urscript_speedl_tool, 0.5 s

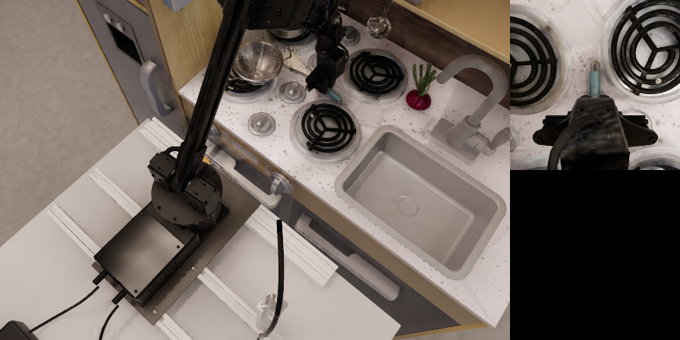R 136 662 490, 13 99 -9, -72 3 -70, 13. Camera 660, 0 91 42, 100 0 0

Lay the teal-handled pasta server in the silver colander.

speedl(in_tool([0.021, -0.021, -0.041, 0.03, -0.01, -0.04]), a=5)
rq_move(255)
